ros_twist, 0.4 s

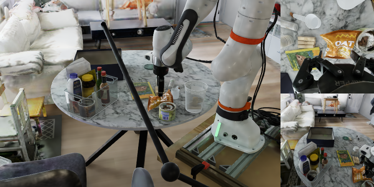R 374 28 87, 9 -9 -99, -70 70 -13, 88. Camera -421 947 751, 62 -61 -49, -70 -71 -1

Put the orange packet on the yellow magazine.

twist: {linear: {x: -0.016, y: 0.012, z: -0.032}, angular: {x: 0.07, y: 0.07, z: 0.00}}
gripper: {position: 0.088}
